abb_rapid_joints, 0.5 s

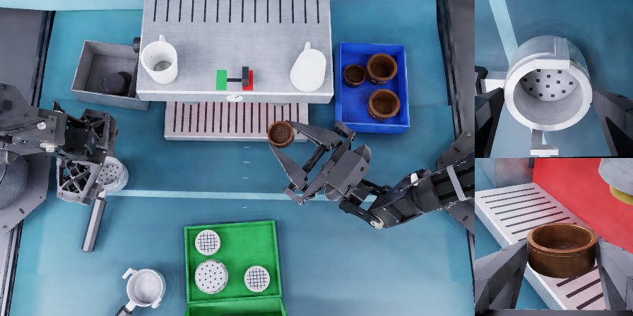R joints 16 23 53 -123 76 158, 65 -70 98, 62 78 -7, 78 -60 18, 43. L joints 3 -16 54 0 52 -166, 7 252 60, 0 0 -100, 98 -20 0, 60. Camera -173 -2 801, 27 1 -96, 2 -100 -1
T_ROB_R: MoveAbsJ [15.8,22.9,52.7,-123.1,76.3,157.8], vmax, fine, tool0;
T_ROB_R: g_MoveTo 42.8;
T_ROB_L: MoveAbsJ [2.8,-15.8,53.7,0.0,52.1,-165.9], vmax, fine, tool0;
T_ROB_L: g_MoveTo 59.6;

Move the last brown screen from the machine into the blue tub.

T_ROB_R: MoveAbsJ [-5.3,-17.3,69.1,-123.2,27.2,130.0], vmax, fine, tool0;
T_ROB_R: g_MoveTo 0.0;
T_ROB_L: MoveAbsJ [2.4,-15.6,54.3,0.1,51.8,-166.3], vmax, fine, tool0;
T_ROB_L: g_MoveTo 49.2;
